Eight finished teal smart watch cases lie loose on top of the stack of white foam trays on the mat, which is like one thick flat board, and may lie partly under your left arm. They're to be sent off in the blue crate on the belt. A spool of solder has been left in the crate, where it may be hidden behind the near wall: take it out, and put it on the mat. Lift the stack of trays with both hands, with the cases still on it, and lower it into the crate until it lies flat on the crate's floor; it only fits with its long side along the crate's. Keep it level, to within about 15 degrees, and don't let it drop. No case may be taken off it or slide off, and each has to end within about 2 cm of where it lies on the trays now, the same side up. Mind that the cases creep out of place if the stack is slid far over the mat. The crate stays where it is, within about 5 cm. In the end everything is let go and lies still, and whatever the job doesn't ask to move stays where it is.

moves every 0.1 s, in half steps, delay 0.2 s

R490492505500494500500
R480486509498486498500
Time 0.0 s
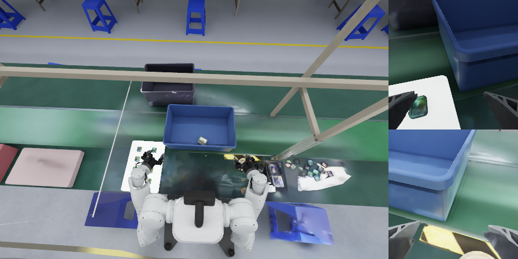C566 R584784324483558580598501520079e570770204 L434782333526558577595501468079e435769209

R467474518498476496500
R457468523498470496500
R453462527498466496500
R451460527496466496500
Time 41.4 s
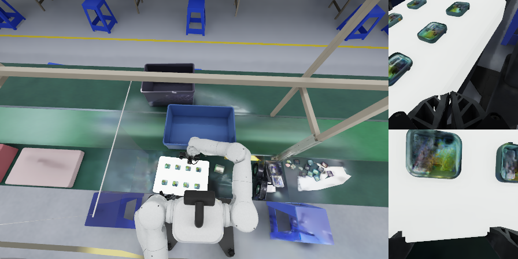C566 R486815326474596487404476512078e560706305 L466814261564565542542516411000e459733173

R498496502 L495488490
R500492508500500500500 L493488486
R502468506 L494468494
R504444504 L494446504
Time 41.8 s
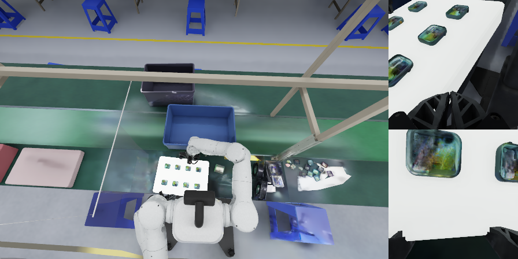C566 R486814327474596486404476511078e560705305 L466812259564564543542517411000e458731172

R506438502 L506440532492512494500
R510444499502502500500e532476494 L517446555485526487500e383560527
R523460491500512498500e542484492 L522456575491530486500
R529470484498522498500 L522468573491524488500
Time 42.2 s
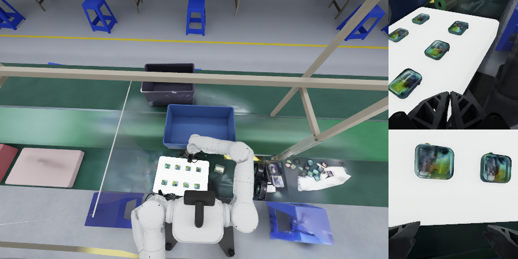C566 R487804327475596487404476512078e564700304 L468801264571562533536508407000e449733174

R533478482496520498500 L520476563491518490500e378552573
R535482480496522498500 L524480561487520491540e369540590
R541486478496528496500 L527486557481522491540
R535490478496522496500 L525488551486516493540
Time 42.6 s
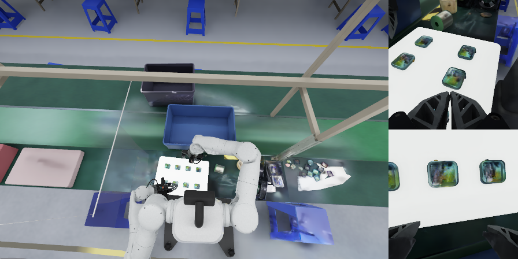C566 R493799324474596489407478528078e572697302 L472796277580558516522497402010e425746188

R539492476496524496500 L529488548482516493540e414520613
R546494471496532494500 L539486550474520494536e408510640
R552494467496536494500e561504474 L539496548470520500521
R552492467496536496500e562508472 L544496541468518500507
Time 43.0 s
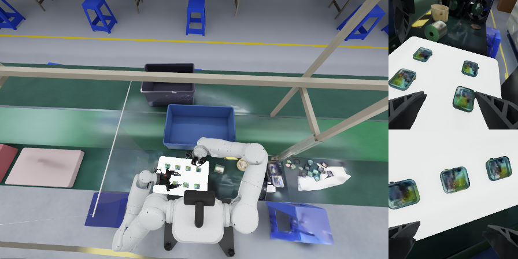C566 R501797319475596492414482547078e581695299 L479793287584554497509481402072e408753211

R550492465494536498500 L546496535466518502500e476508640
R548492467494536496500 L544494535468516504500e484498637
R550492469494536496500 L538500530469516512500
R550490467494534496500 L539500524469518514500
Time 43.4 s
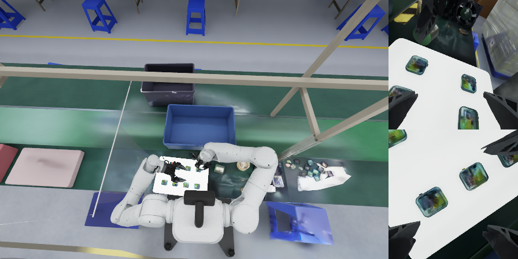C566 R511796313476597495429486569078e592695293 L488792294582551474498458409078e402756239

R552492467494536496500 L539498524473516516500
R550492467496536496500 L535498522475516519500e524484611
R550492467496536494500 L529498518477518523500e515460615
R550492467494536496500e549520453 L521500515480518527500
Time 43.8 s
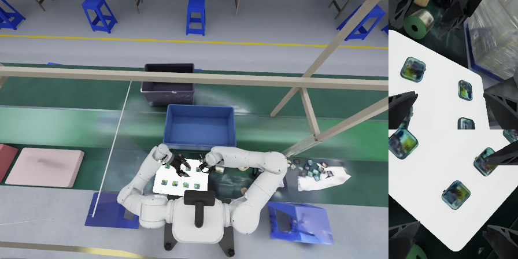C566 R522794307478597498449491586078e602696286 L495791297572552454494438421078e406755261

R550492469494536496500e551522447 L517500513484518529500
R548492467494536496500 L515498511486520529500
R546492467494536496500 L509498512488520531500
R548492467494536496500 L505500512492518535500
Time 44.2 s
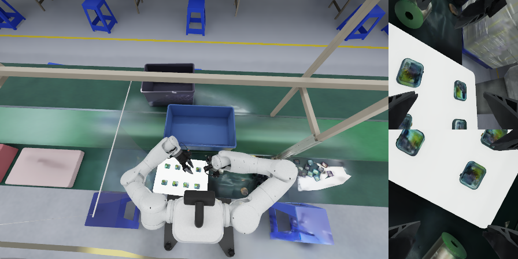C566 R532792301481598499473496596078e611698277 L499791299555556438497427432078e411744282

R529494480498522498500 L501500510494518534500
R508498492500506500500 L498498508496520534500
R500500498 L492500508498520536500
L490500509500518536500
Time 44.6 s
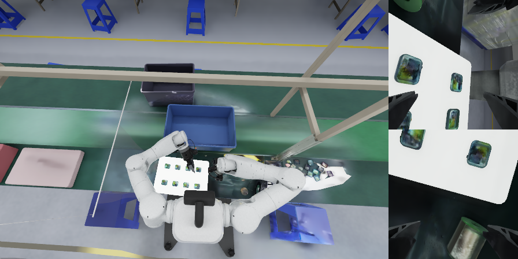C566 R538791297483599500489498599078e616700269 L500790301533561428505423436078e421728299

Re496484504 L487502511502516536500
Re494482504 L485500511506516536500
L483500511510516533500
L480498509512516533500e577430516
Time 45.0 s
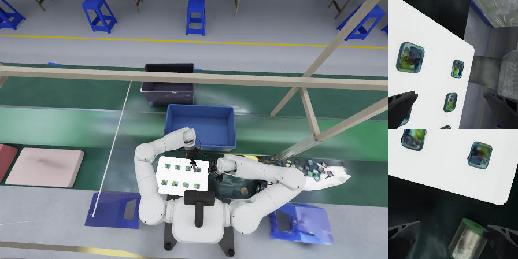C566 R538791297483599500488498599078e616699270 L499790302509566426515425435078e435712308

L479498509514514531500e575422508
L473500514520514531500
Re494480504 L467502512526512529500
Re494478504 L468500508529508524500e559408481
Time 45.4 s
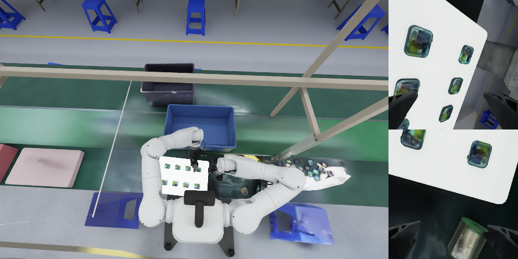C566 R538791297483599500489498599078e616698270 L495789303488573433523436427078e449697310

L461500510533508520500
L457502513535508516500
L456502507533504512500
L454502503535504508500e496438472
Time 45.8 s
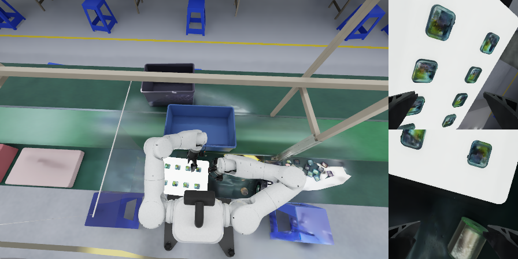C566 R538791297483599500488498599078e615696270 L490790306476584451527458414078e457682307

Re494480504 L450502503534506504500e482440471
Re492478504 L448504501534506502500
L440506497534508498500
L434508494534510494500e478442459
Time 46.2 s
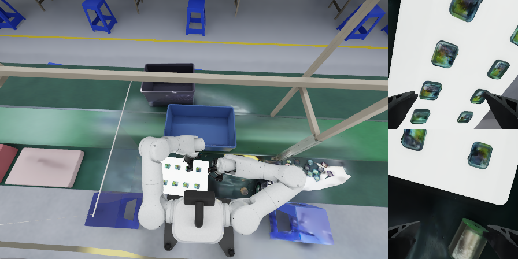C566 R538791297483599500488498599078e614694271 L481792308473593475526482405078e454670301

L427510490529510490500e471446458
L419510491525512491500
Re492480504 L437508488516508491500
Re492478504 L441508483511508489500
